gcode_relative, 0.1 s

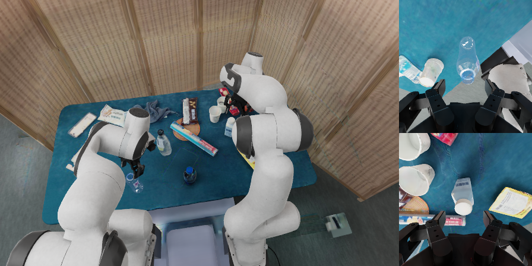R 545 -246 175, -28 19 -94, -57 -82 1, 65. L 250 251 215, -28 30 -91, -72 -70 -1, 70. Camera -142 -26 1190, 50 -3 -87, -5 -100 1

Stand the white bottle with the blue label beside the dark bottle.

T1 G91 G1 X-1.7 Y0.9 Z-4.3 A0.0 B0.0 C0.0 S65.5
T2 G91 G1 X1.2 Y11.9 Z4.9 A0.0 B0.0 C0.0 S69.8
